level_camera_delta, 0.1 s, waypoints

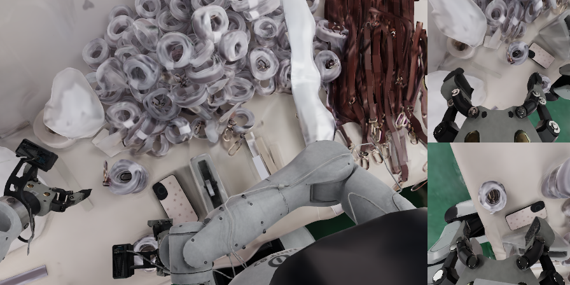R -137 874 -74, -40 92 -4, -9 0 100, 119. L -339 773 83, 24 82 52, 91 0 -42, 120. Camera 1002, 0 98 21, 100 0 0

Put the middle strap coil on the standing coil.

R553440559501502504501 L505502504499501500501
